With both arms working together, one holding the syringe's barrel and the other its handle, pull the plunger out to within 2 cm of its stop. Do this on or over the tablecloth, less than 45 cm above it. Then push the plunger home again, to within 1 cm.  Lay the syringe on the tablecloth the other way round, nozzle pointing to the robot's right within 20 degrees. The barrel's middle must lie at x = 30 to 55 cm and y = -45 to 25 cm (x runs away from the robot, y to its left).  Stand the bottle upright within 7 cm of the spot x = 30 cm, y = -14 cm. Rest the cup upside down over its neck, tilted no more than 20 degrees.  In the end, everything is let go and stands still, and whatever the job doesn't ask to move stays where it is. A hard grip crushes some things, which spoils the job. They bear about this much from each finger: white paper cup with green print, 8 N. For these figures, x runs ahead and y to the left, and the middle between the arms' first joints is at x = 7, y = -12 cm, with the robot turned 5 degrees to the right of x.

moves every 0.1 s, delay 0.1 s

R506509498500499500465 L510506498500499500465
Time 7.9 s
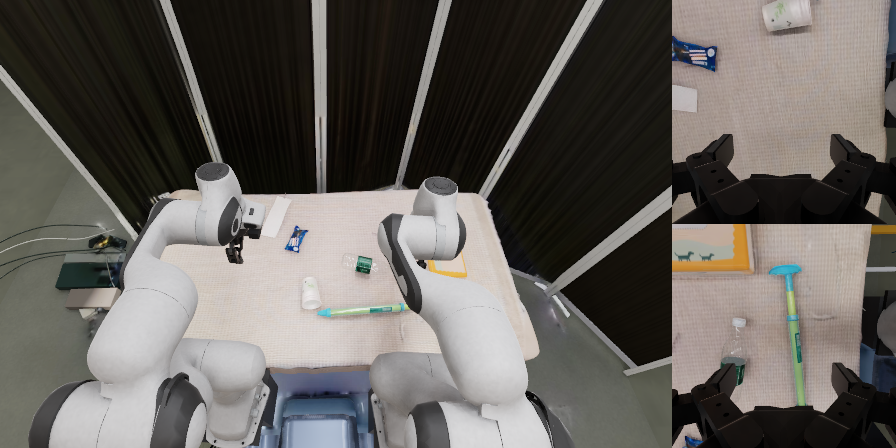C556 R561728368500600497498497400085e556641252 L438725376499600501492501400085e431641257

R511518497501498500465 L520512496500499500465
R518527496501498500468 L529518494500499500468
R518528496501498500478 L529519494500498500478
R519527496500497500489 L529519495500498500488
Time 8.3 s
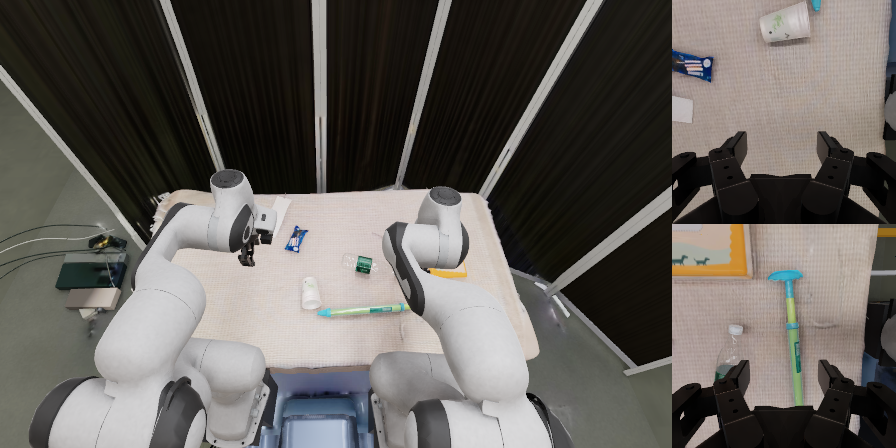C556 R566736366500600498501498400056e556641252 L446730374499600501494501400057e431641258

R518527496501497500500 L530519495
R519528496 L531518494500498499500
R518528496501498500500 L530518494
R519528496501497500500 L530518495
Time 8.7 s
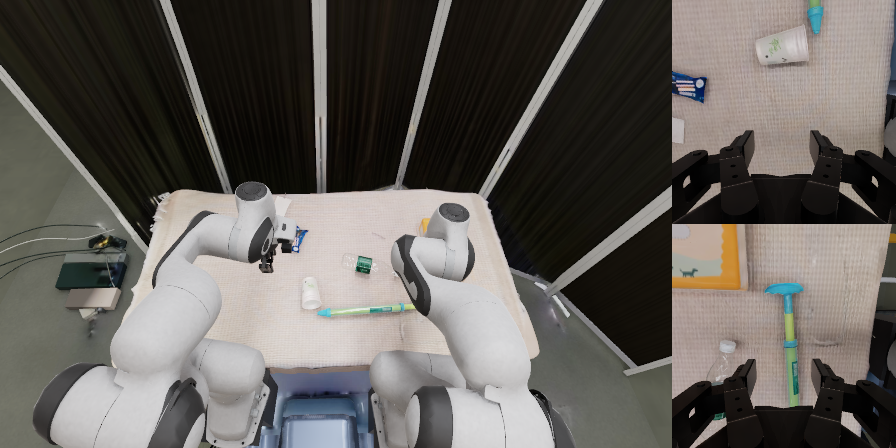C556 R573747364500600499504499400050e556639255 L458738372500600501496500400050e431640260

R519528497501497500500 L530519495500498500500
R517525496 L530519494
R514522497500498500500 L530519494
R512517498 L530519494500498500500
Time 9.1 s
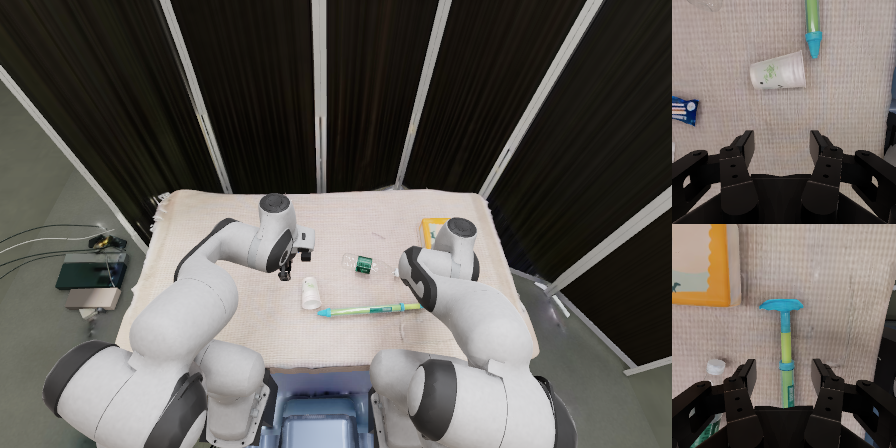C556 R580758362500600499507499400050e557637261 L471745369499600500498500400050e432638265

R511516498501498500500 L530519495
R507509499 L530518495500498500500
R502503499 L531517495
L531518494500498500500
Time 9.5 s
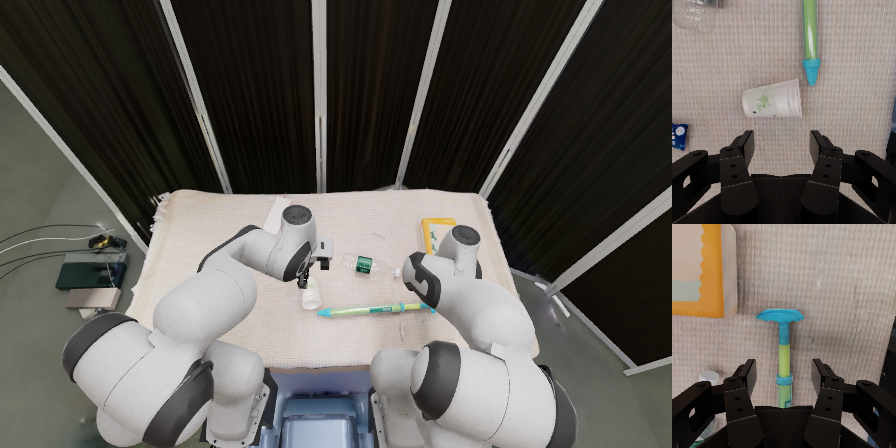C556 R583763362500600500509500400050e558636266 L483753367499600500500500400050e435636273

L531519494
L530519495
L530518495500498499500
L530518495
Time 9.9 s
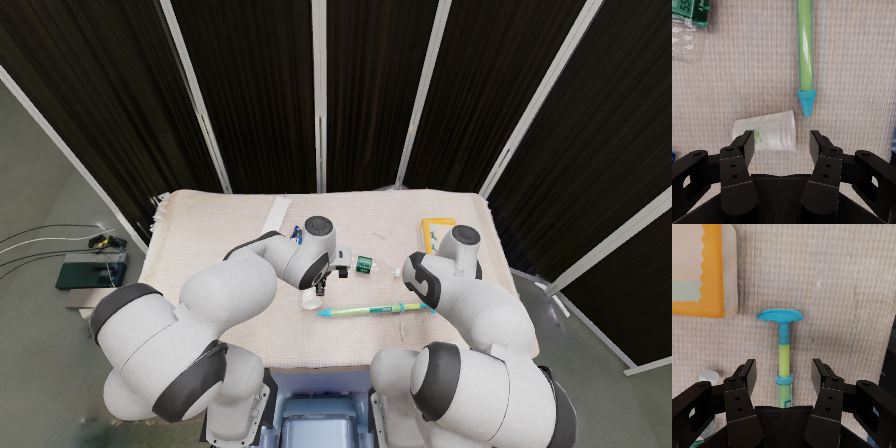C556 R583763362500600500509500400050e558636266 L495761364499600500502500400050e439634282

L530518494
L530518495500498500500
L530518495
L530519496
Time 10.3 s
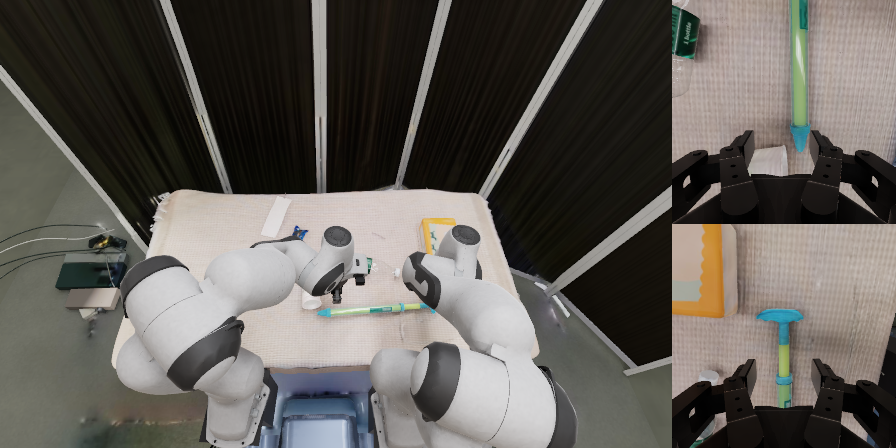C556 R583763362500600500509500400050e558636265 L508768361500600500505500400050e444634294

L530519495500498500500
L529518496
L525515497
L518511498
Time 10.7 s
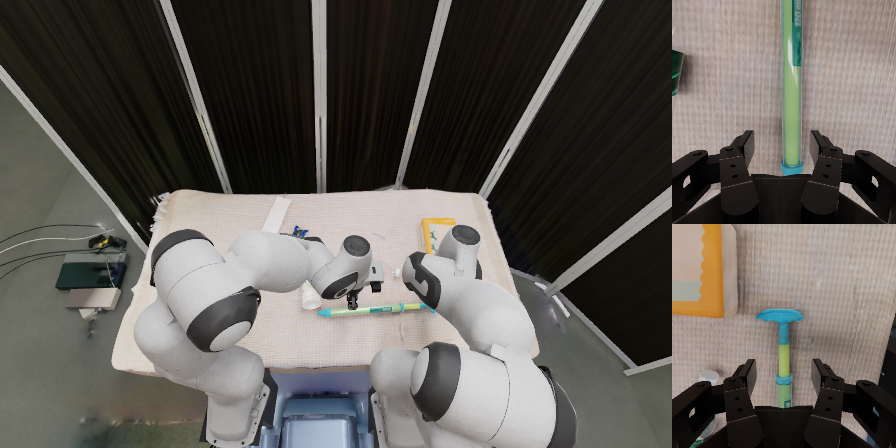C556 R583763362500600500509500400050e558636265 L519776359500600500507500400050e449636307

L515509498501499500500
L513508498
L513508498500499500500
L510506499
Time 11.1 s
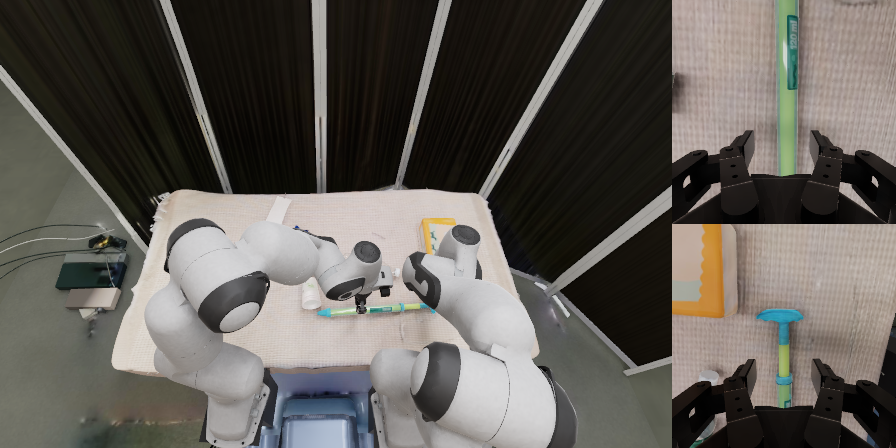C556 R583763362500600500509500400050e558636265 L526779358500600500508500400050e452638314

L508505500
L507504499
L507505499
L507505500
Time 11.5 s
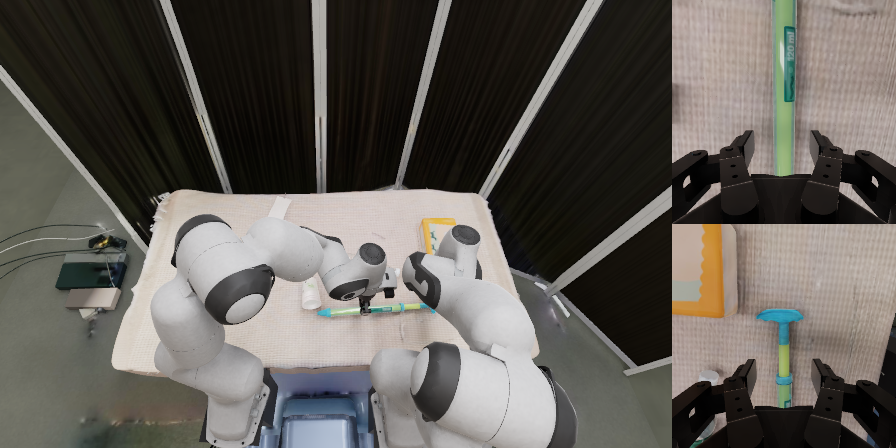C556 R583763362500600500509500400050e558636265 L529781357500600500508500400050e453640318

L507505500
L505503500
L503501500
hold
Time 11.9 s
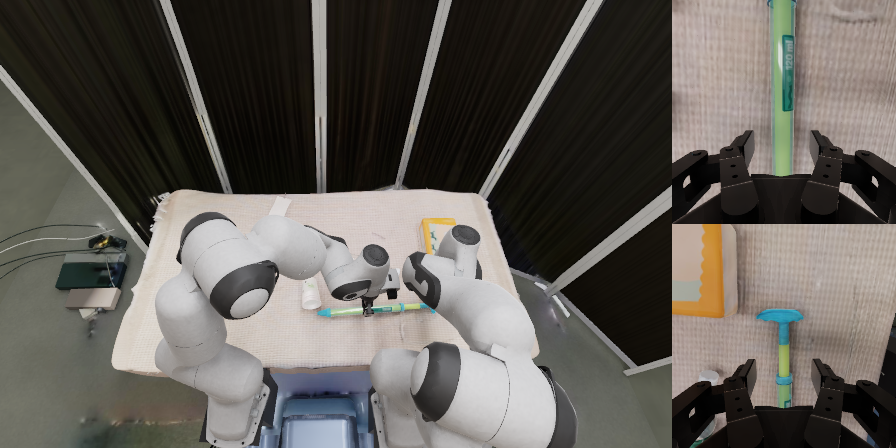C556 R583763362500600500509500400050e558636265 L531783357500600500508500400050e455641321

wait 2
R499499501 L500511501
R499497501 L499520500
R499497500 L500518500
L501513501
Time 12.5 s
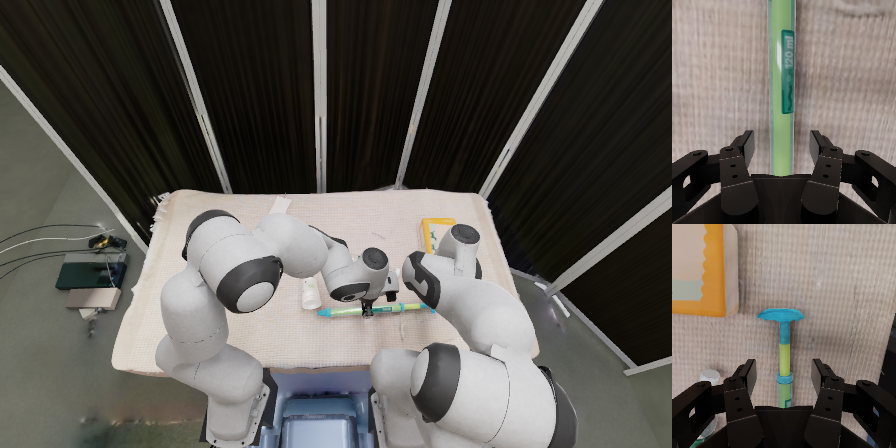C556 R583762362500600500509500400050e558636265 L530788357500600500508500400050e456643324

L501509502
L501513499
L500512500
L500508502
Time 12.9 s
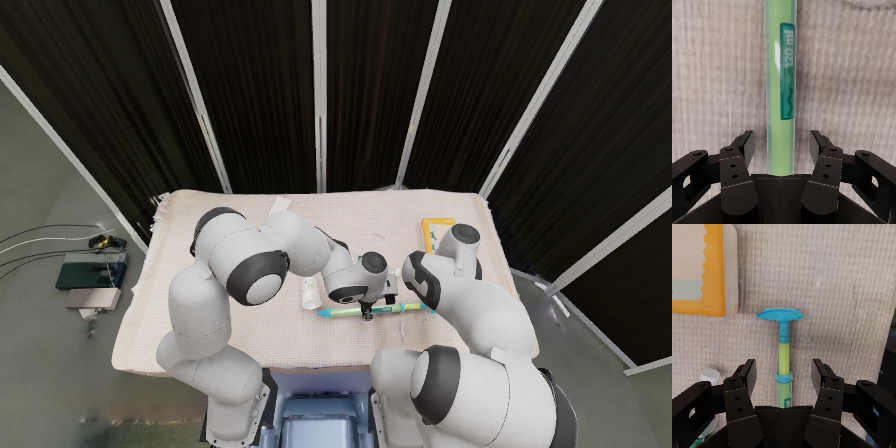C556 R583762362500600500509500400050e558636265 L530792357500600500508500400050e458645328

L501506501
L501508499
L501508500
L500507501
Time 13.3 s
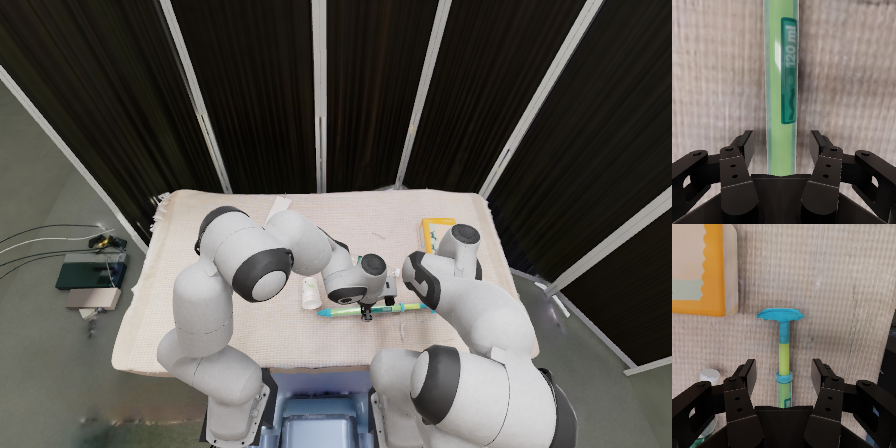C556 R583762362500600500509500400050e558636265 L530795357500600500508500400050e460647330

L501504501
hold
hold
hold
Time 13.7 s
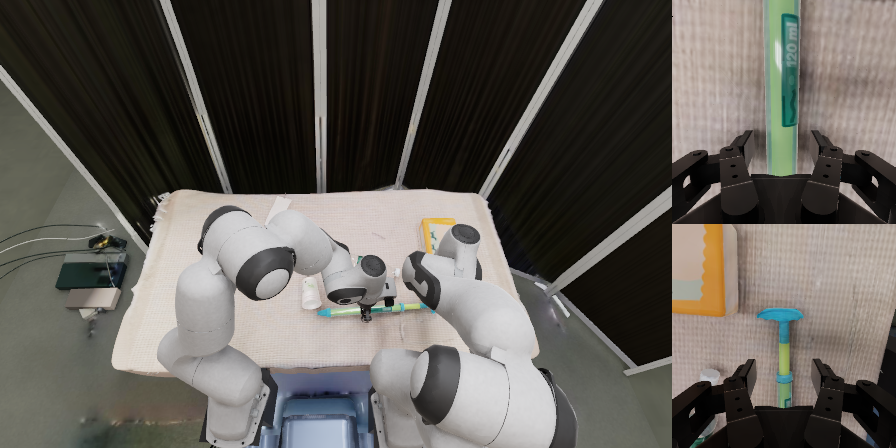C556 R583762362500600500509500400050e558636265 L530797357500600500508500400050e461648331

hold
L500500500500500500460
L500500500500500500460
L500500500500500500460
L500500500500500500463
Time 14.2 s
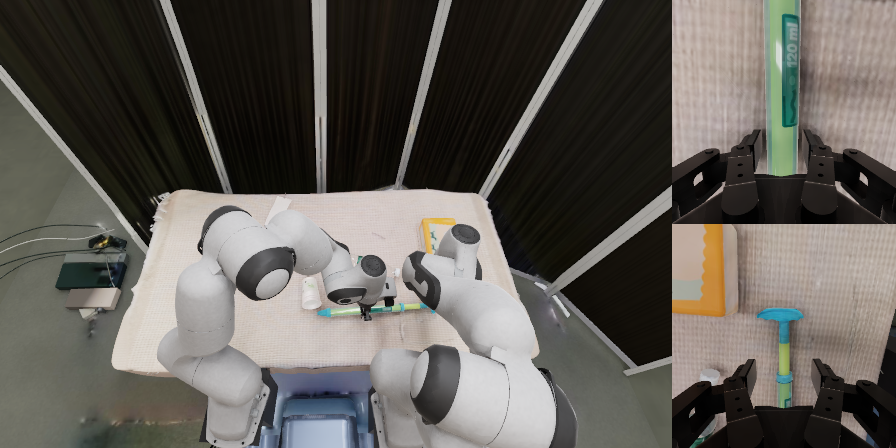C556 R583762362500600500509500400050e558636265 L530797357500600500508500400032e460647330

L500489500500500500473
L500478500500500500475
L499457500500500500475
L498447498500500501475
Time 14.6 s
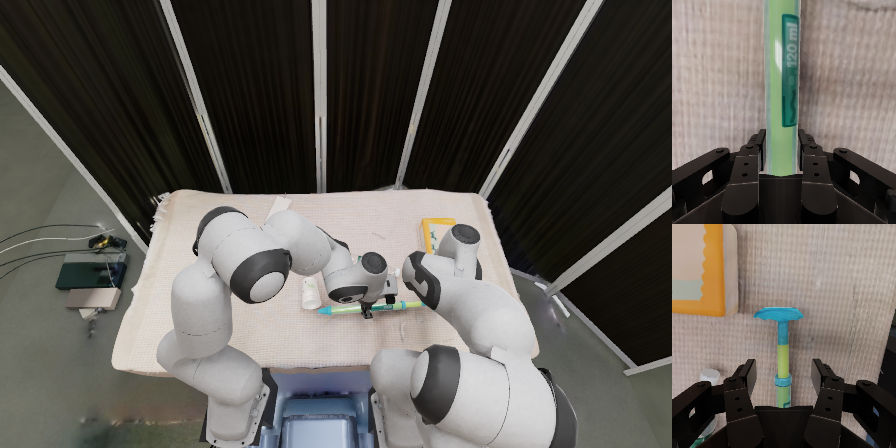C556 R583762362500600500509500400050e558636265 L531791358500600500508500400025e458645326

L497443497
L498445497
L498456498
L499464498
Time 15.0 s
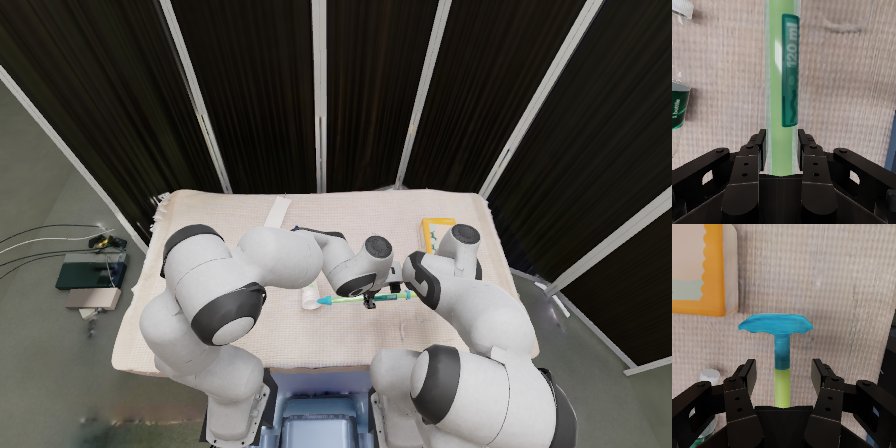C556 R583762362500600500509500400050e558636265 L531768358500600501508501400025e451636308

L500483498
L499495498
L499503498
hold
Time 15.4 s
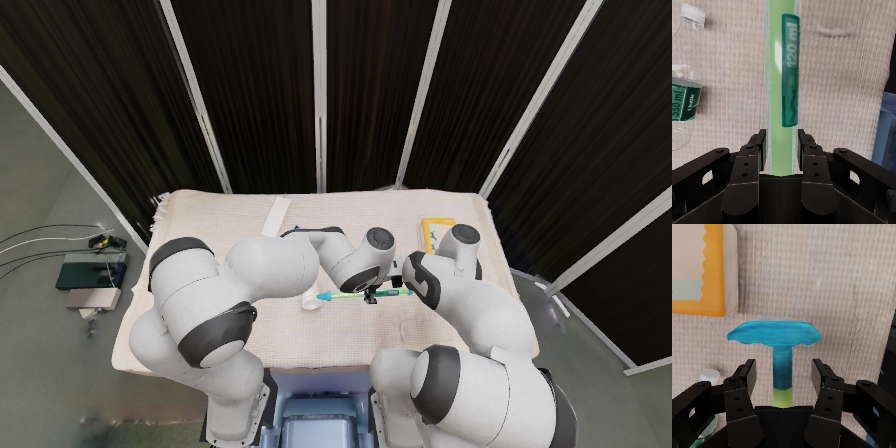C556 R583762362500600500509500400050e558636265 L531762357499600501508501400025e449635301

hold
hold
hold
R503500501500500500460
R506499501500500500460
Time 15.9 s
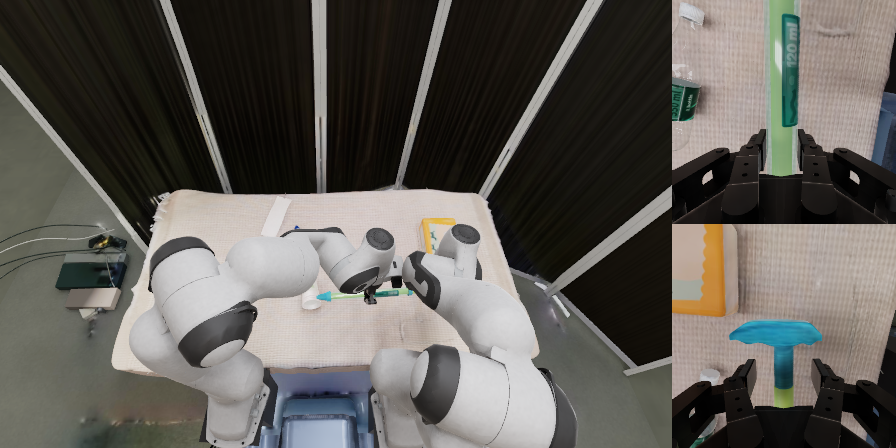C556 R583762362500600500509500400048e558636265 L531762357499600500508500400025e449635301

R506500500500500500460
R502500499500500500463
R500500499499500500473
R500500500500500500483
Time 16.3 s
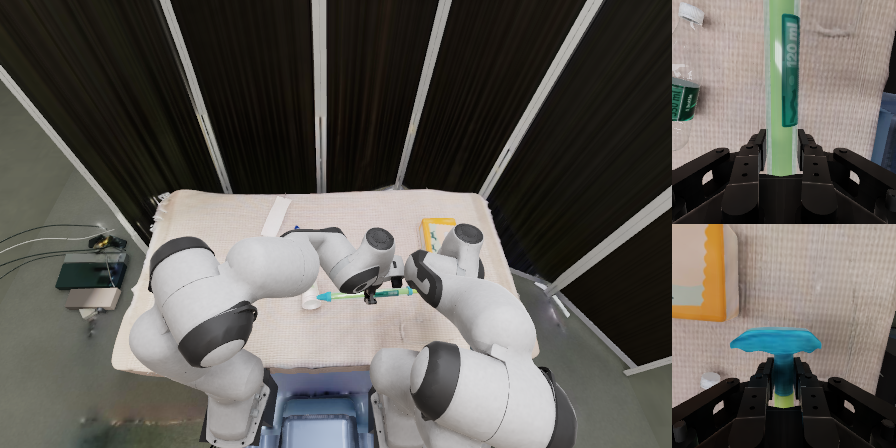C556 R585762362500600500509500400017e558636266 L531762357500600500508500400025e448635301

R509500501500500500483 L490499499
R518500501500500500484 L481499499
R529500502 L471499498
R532500503 L469500498
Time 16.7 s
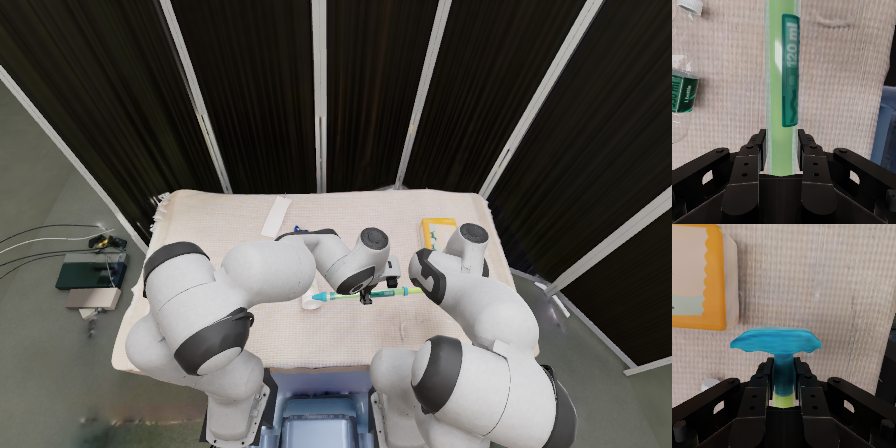C556 R589762362500600500509500400016e559635268 L526762357499600500508500400025e447634297

R531500503 L468500497
R531500502 L468500497
R529500502 L470500497
R526500501 L474500497
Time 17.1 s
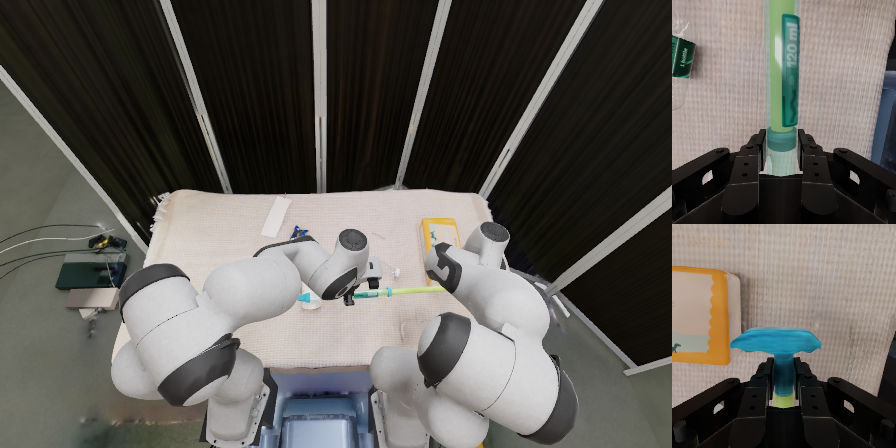C556 R602762364500600500509500400016e561634274 L513762356499600500508500400025e443634287

R518500501 L481500498
R515499501 L485500498
R512500501 L487500498
R512500500 L487500498
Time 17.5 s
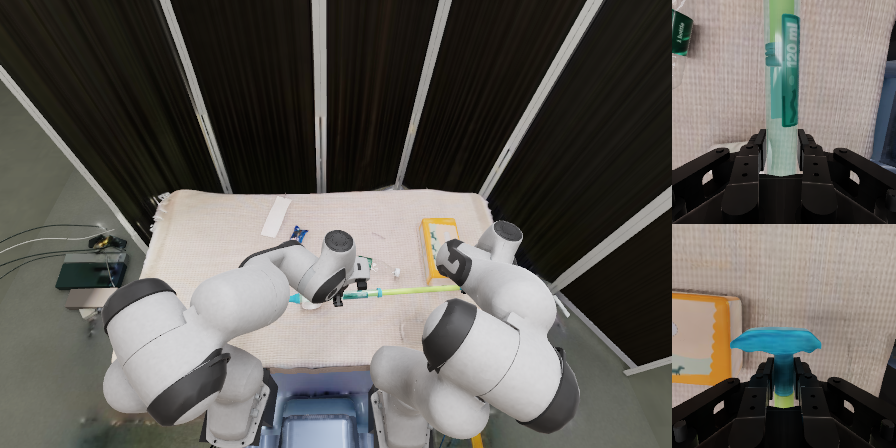C556 R610762364500600500509500400016e563634278 L506762355500600500508500400025e440634281

R508500500 L490499499
R507499500 L492499499
R507500501 L492499499
R508500500 L491500498
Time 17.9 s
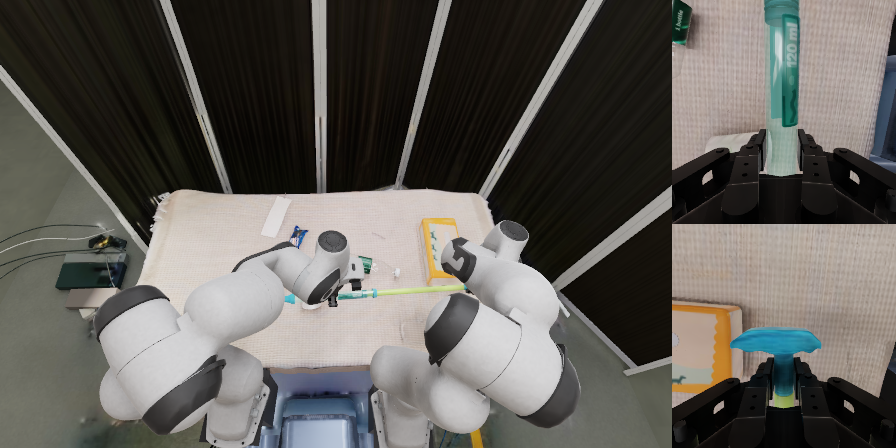C556 R613762365500600500509500400016e564634280 L502762355500600500508500400025e439635279

R508500500 L492500499
R506500500 L493500499
R503500500 L495500499
L498500499
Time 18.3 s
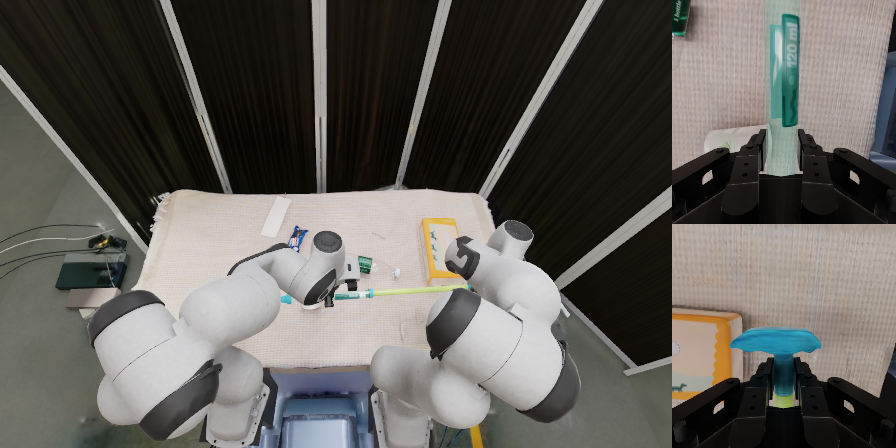C556 R616762365500600500509500400016e564633281 L499762355500600500508500400025e438635277

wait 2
R503499500
R506499500
R508499501
R508500501
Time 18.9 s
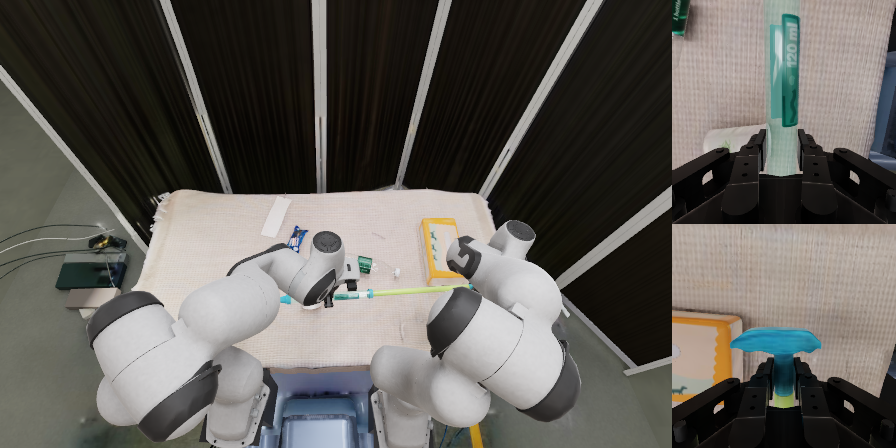C556 R618762365500600500509500400016e565633282 L499762354500600500508500400025e437635277

R504500501
hold
hold
hold
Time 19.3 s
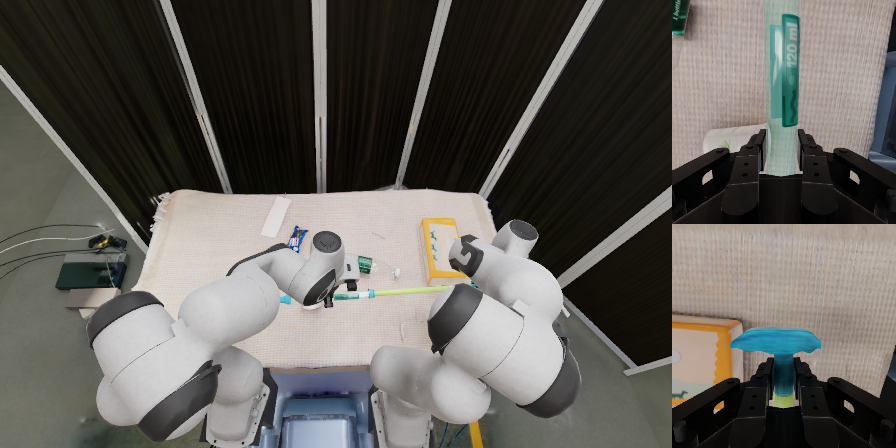C556 R619762365500600500509500400016e565633283 L499762354500600500508500400025e438635277

R491500499 L509500501
R481500498 L518500501
R470500497 L530500502
R468499497 L533501503
R469499497 L534501504
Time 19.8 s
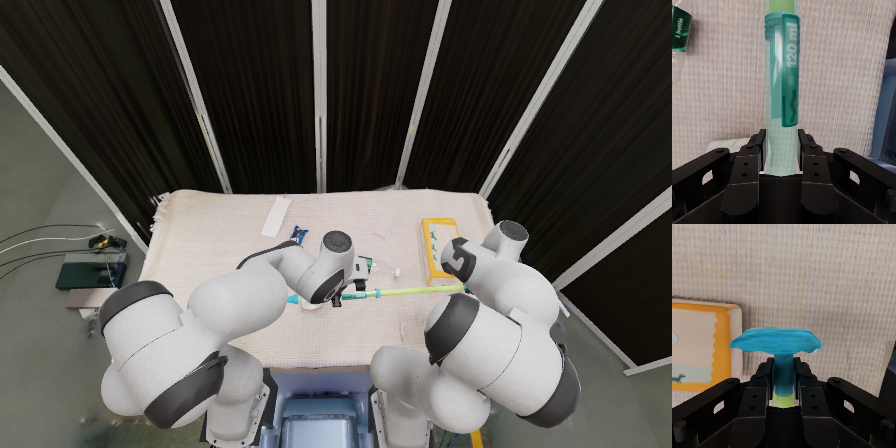C556 R611762364499600500509500400016e563634279 L507761355499600500509500400025e440634282

R469500497 L533501503
R469500497 L532501502
R473500498 L528501502
R481499498 L521500502
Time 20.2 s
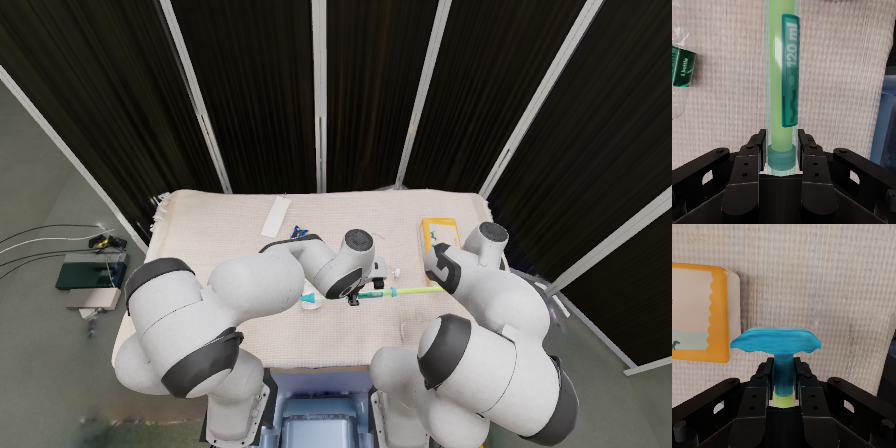C556 R599762363500600500509500400016e561634272 L519762356499600500508500400025e445634291

R485500499 L517500502
R486500498 L515500501
R486500498 L514500501
R491500498 L511500500
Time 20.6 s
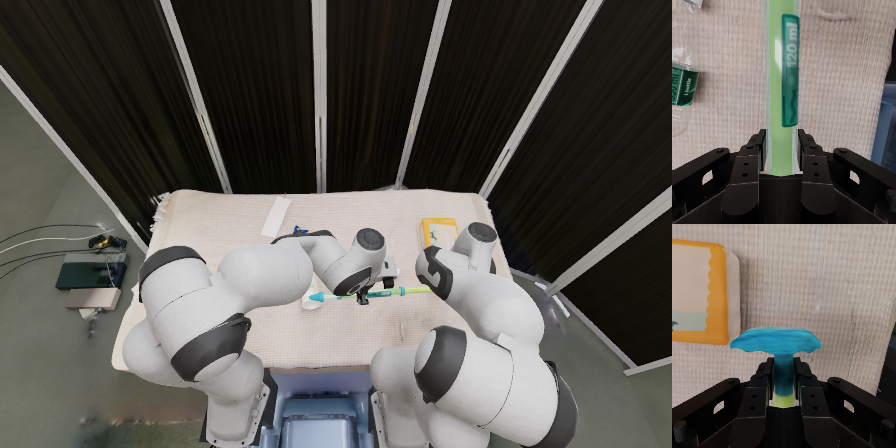C556 R592762363500600500509500400016e559635269 L525762357499600500508500400025e447634296

R493500499 L508500500
R492501499 L508500500
R490500499 L510500501
R491500499 L511500500
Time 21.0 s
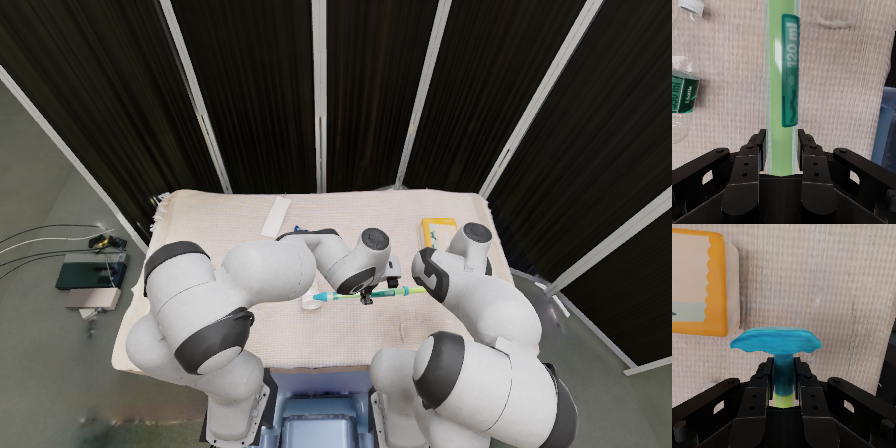C556 R590762363500600500509500400016e559635268 L528762357499600500508500400025e448635299

R493500498 L510500500
R495500499 L506500500
R497500499 L503500500
hold
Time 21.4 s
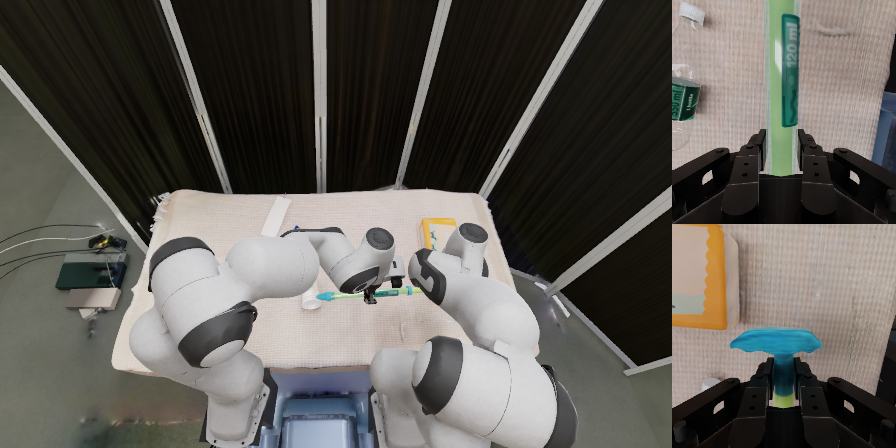C556 R588762362500600500509500400016e559635267 L530762357499600500508501400025e449635301

hold
hold
L502500499
hold
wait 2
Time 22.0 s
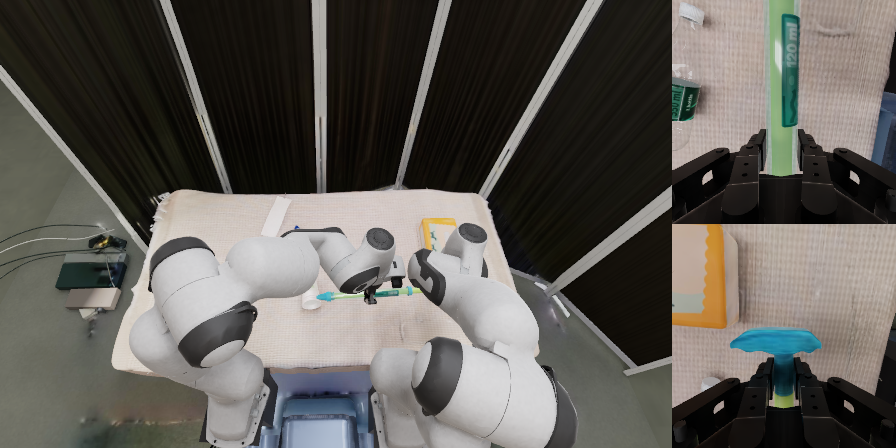C556 R587762362500600500509500400016e559636266 L531762357499600500508500400025e449635301

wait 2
R498500500
R495500500
R492500500
R492500500
R495500500
hold
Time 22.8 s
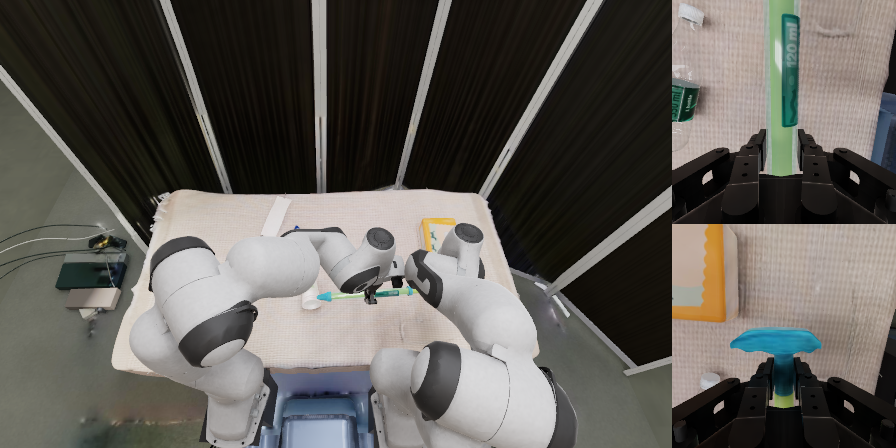C556 R585762362500600500509500400016e558636265 L531762357499600500508500400025e449635301

hold
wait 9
R499501500500500500534
R499501500500500500534
R499490500500500500533
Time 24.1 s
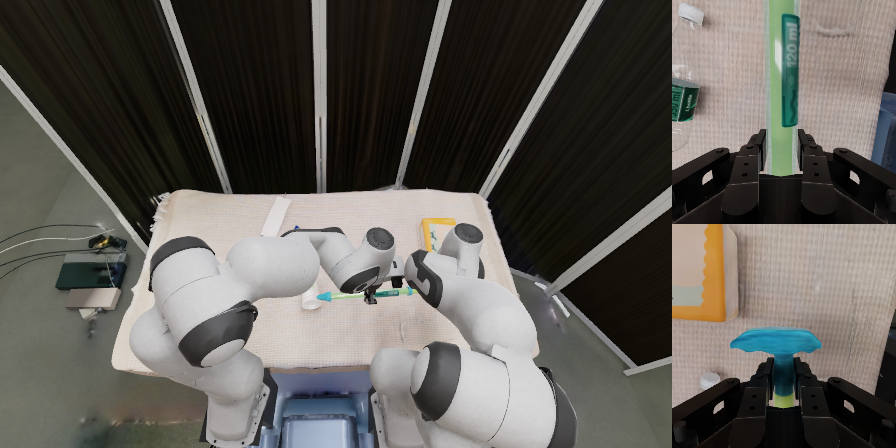C556 R585762362500600500509500400021e558636264 L531762357500600500508500400025e449635301

R501479500500501500523 L498501501
R502460499500501500514 L497501502
R502451499499500500505
R503455499
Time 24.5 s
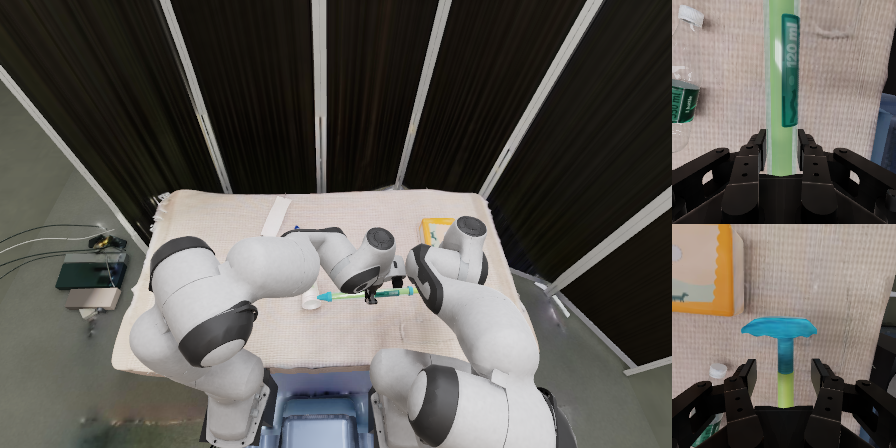C556 R584751362500600501509501400050e557639257 L531762357500600500508500400025e449635301

R503466500
R502486500
R501497500
R502502499
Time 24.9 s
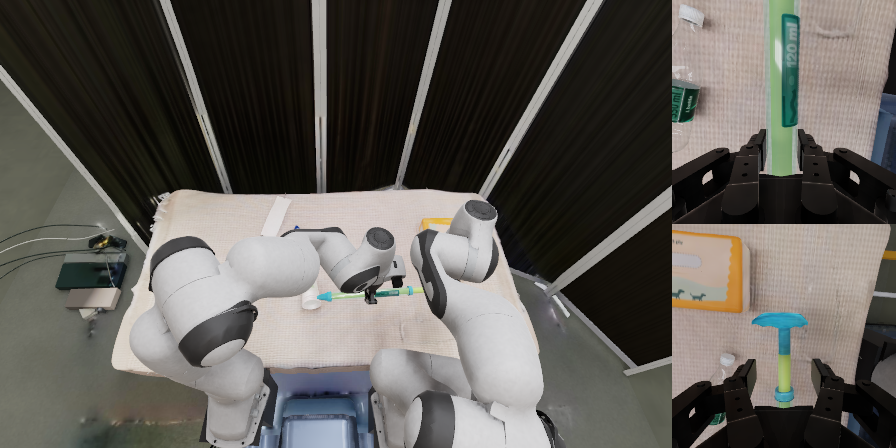C556 R584739362500600500510500400050e555641251 L531762357500600500508500400025e449635301

R502501500
R503500501
R503500500
R503500500
R503500500
R503500500
R503500500
R502500500
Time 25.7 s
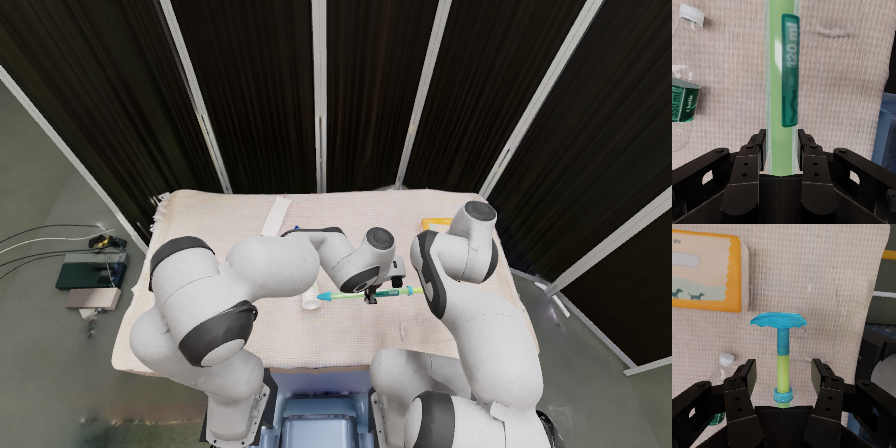C556 R584739362500600500510500400050e555641251 L531762357500600500508500400025e449635301

hold
hold
hold
R501500500500500500535 L500500500500488500490
R501500500500500500535 L500500500500476500490
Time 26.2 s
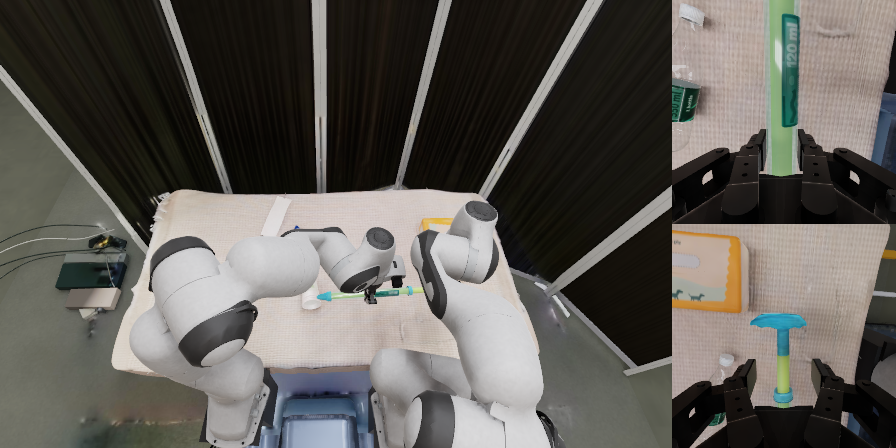C556 R584739362500600500509500400052e555641251 L531762357500600500512500401025e449635301

R501500500500500500532 L501500499500463500490
R501500501500500500522 L501500499500453499490
R501500500500500500513 L501500499500451499490
L501500499500451500490
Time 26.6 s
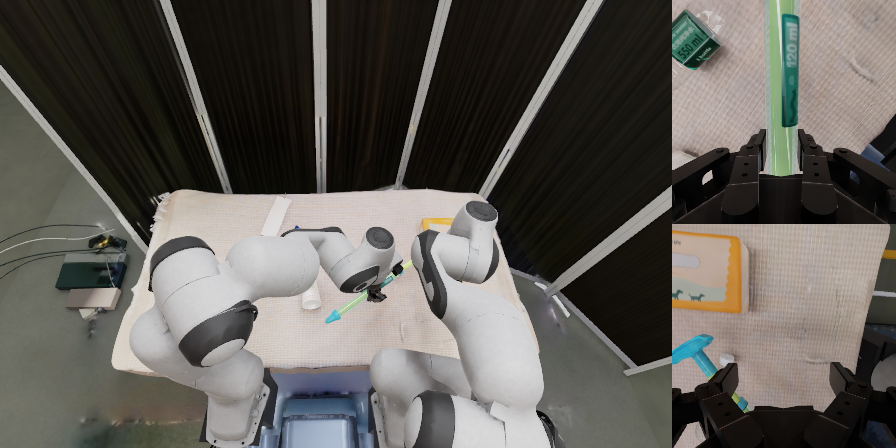C556 R584739362500600500509500400083e555641251 L531762357500600500566500425025e449635301

L489499503500464500490
L478499508500478500490
R492505507500502501500 L468499512500482500490
R484509513500504502500 L468500511501482500490
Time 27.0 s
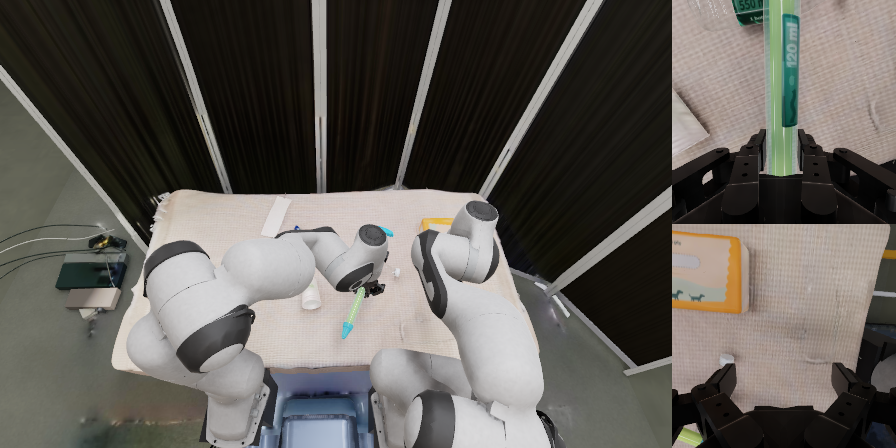C556 R584739362500600500509500400085e555641252 L524762360500600499594500465025e447635298

R476513520500504503500 L469500510501482499490
R475513521501504503500 L468499511500482499490
R476512521501505503500 L468499512500482499490
R475513520500505503500 L469499512500482500490
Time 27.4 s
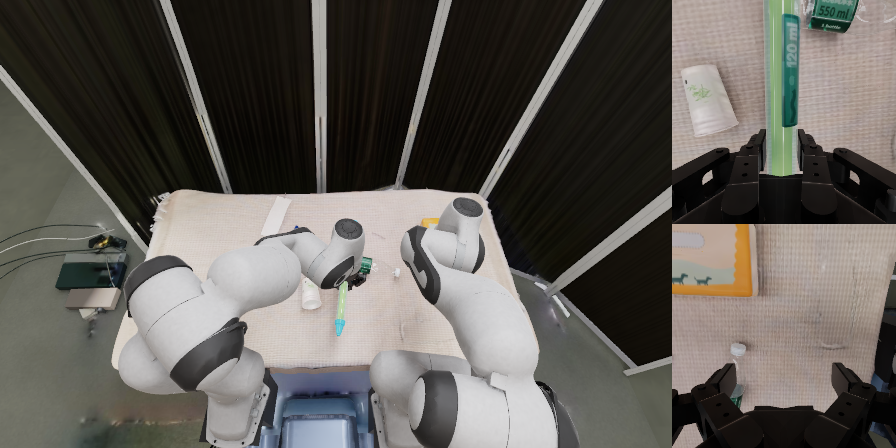C556 R575744369496600500503501400085e558638259 L511762364500600500600500493025e445634291

R475512520500504503500 L469499511500482500490
R475512521500504503500 L468499511500482500490
R475512520500504503500 L468499511500482500490
R474513521500504503500 L468500511500482500490
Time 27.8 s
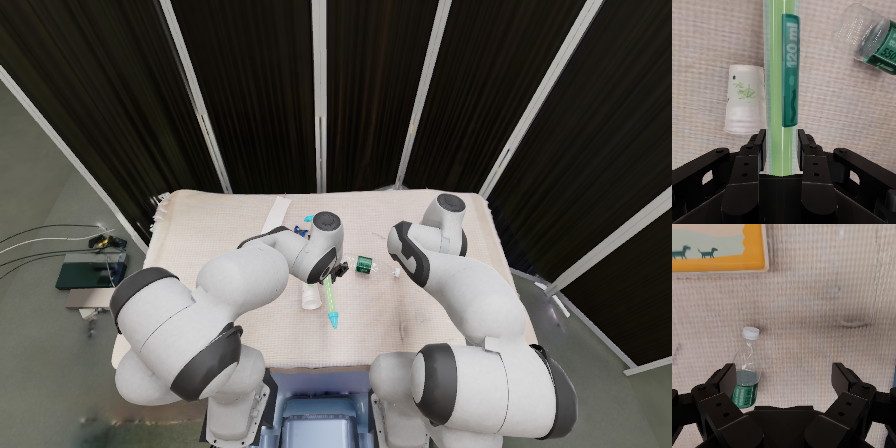C556 R565750377492600501497500400085e559635270 L497762369500600500598500521025e443634287

R474513521501505503500 L468500511500482500490
R475513521501505503500 L468499512500482499490
R475513520500504503500 L469499511501482499490
R475513521500504503500 L469499511501481500490
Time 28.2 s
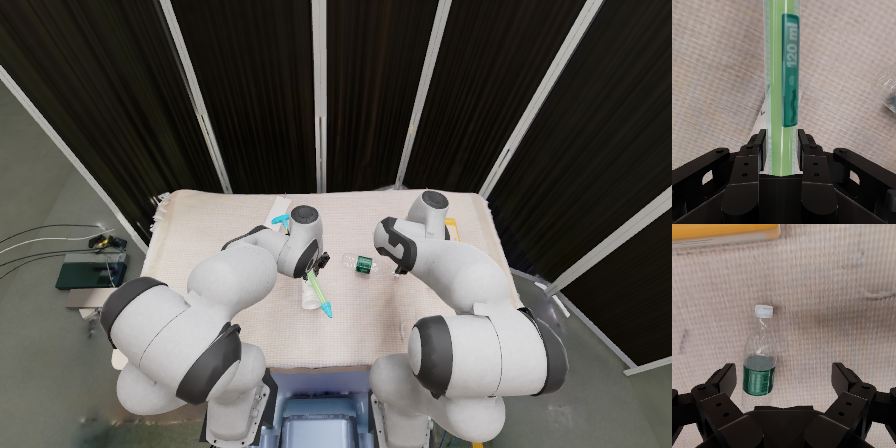C556 R555755385488599502490501400085e559633281 L483762374500600500588500547025e443634285

R475514521500504503500 L469500511500481500490
R476515519501504503500 L468500513500482500490
R477517518500505503500 L467499513500482500490
R478519518500505503500 L468499511500482500490
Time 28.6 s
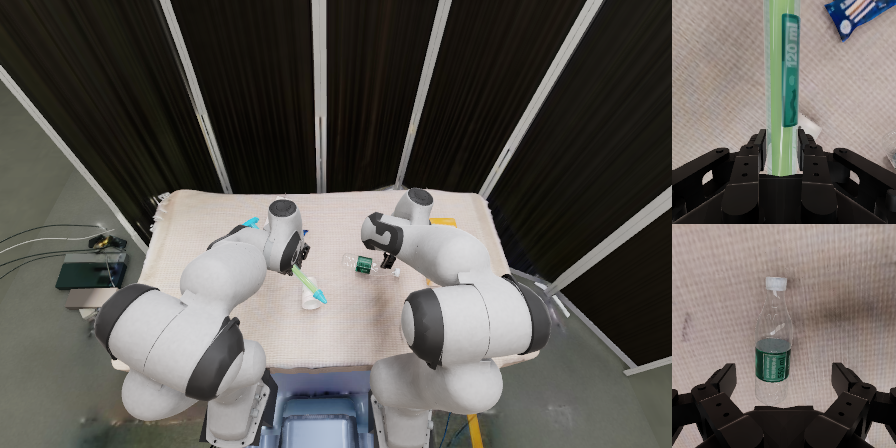C556 R545761393484599503485500401085e557633294 L470762379500600500571500570025e443634284

R482521514500504503500 L468499511500482500490
R487522511501504503500 L467500512500482501490
R494520504501503502500 L468500512500482501490
R497518502 L469500513500482500490
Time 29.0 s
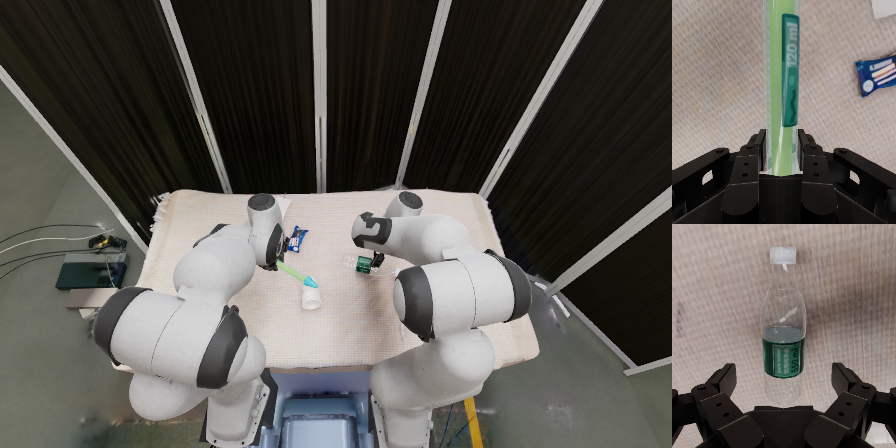C556 R539770398481598504479500402085e555635305 L456762384500600500549500587025e443634286

R498509500 L469500513500482500490
R498502501 L468500514500482500490
R498498500 L469500514501482500490
L468501514501482500490
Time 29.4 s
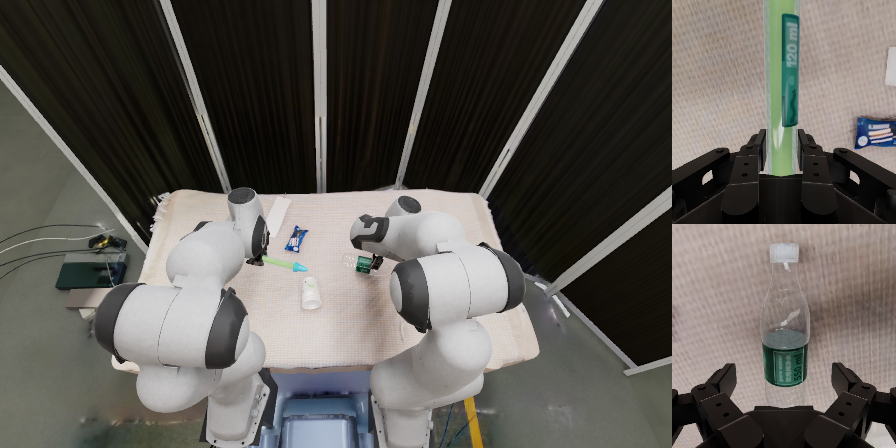C556 R539774398480598505478500402085e555636309 L442762389501600500523500597025e443634290

L471509511500483501490
L475517511500483501490
L486527508500490500490
L493532505
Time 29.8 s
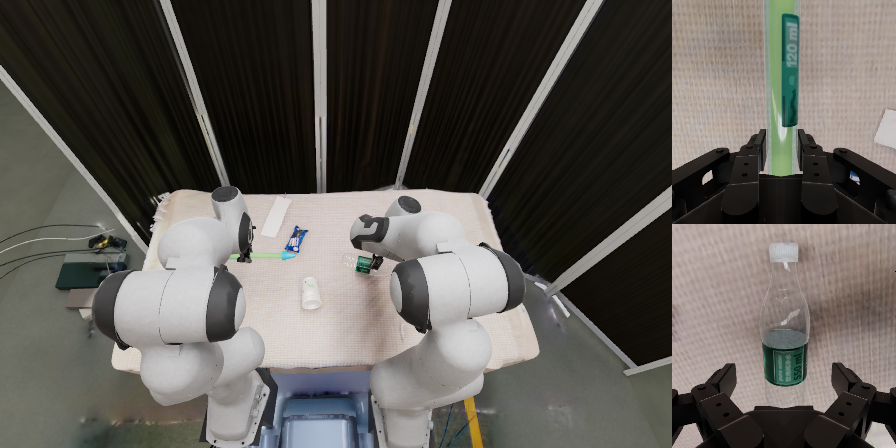C556 R539774398480598505478500402085e555636308 L431766392500600500498500600025e439634299

L499535502
L499535502
L500534501
L500529502
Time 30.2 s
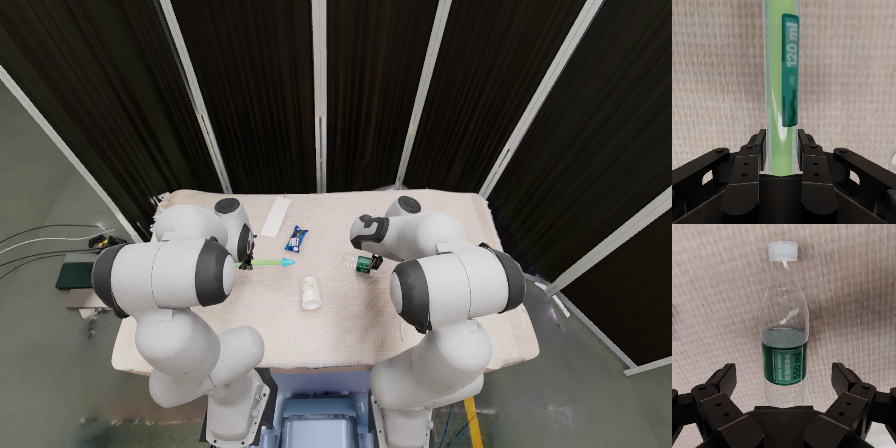C556 R539774398480598505478500402085e555636308 L430781393500600499497501600025e433635312

L499520502
L498515502
L499513502
L501514501
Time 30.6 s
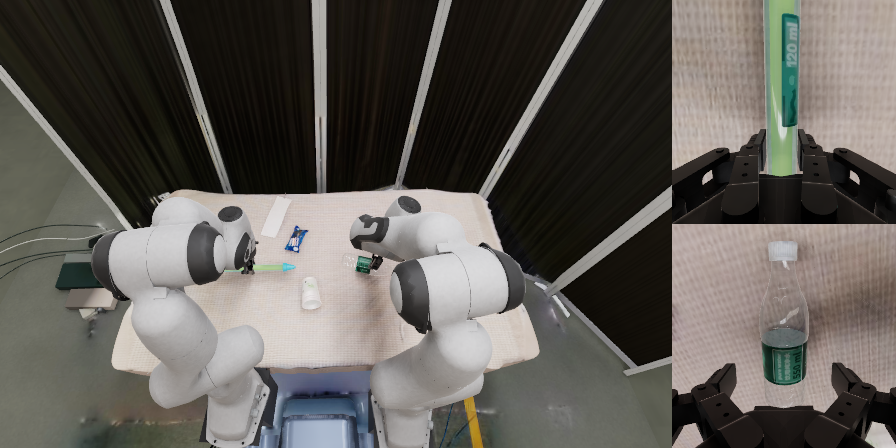C556 R539774398480598505478500402085e555636308 L430789393500600500497500600025e427638322

L500512502
L499508502
L500507502
L501507501
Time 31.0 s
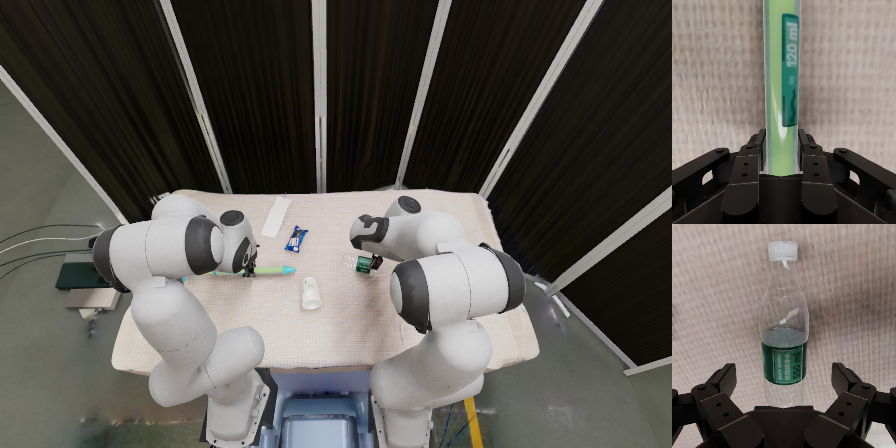C556 R539774398480598505478500402085e555636308 L430794393500600500497500600025e425640327

L500507501
L499507501
L500504502
L501502502
